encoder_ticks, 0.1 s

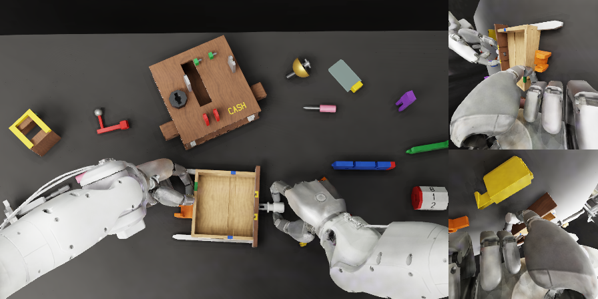R joints 86 -42 -48 99 -81 -41 -26, 366 -121 21, 7 39 -92, -99 15 -1, 17, tips -46 -79 193, -43 -103 192, -23 -75 100, -5 -78 94, 15 -85 83. L joints 80 -31 -25 75 -38 5 -19, 407 39 23, -43 -59 -68, 74 21 -64, 0, tips -34 93 187, -35 98 186, -17 77 102, 2 78 96, 21 80 84. Camera 260 -6 1026, 23 -3 -97, -11 -99 0
3028,1569,1503,3170,1132,1584,1756,17,-46,-79,193,-43,-103,192,-23,-75,100,-5,-78,94,15,-85,83,2962,1695,1759,2896,1615,2103,1832,0,-34,93,187,-35,98,186,-17,77,102,2,78,96,21,80,84

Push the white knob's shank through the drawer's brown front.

3027,1573,1506,3168,1133,1584,1755,0,-46,-79,193,-43,-103,192,-23,-75,100,-5,-78,94,15,-85,83,2962,1695,1759,2896,1615,2103,1832,0,-34,93,187,-35,98,186,-17,77,102,2,78,96,21,80,84
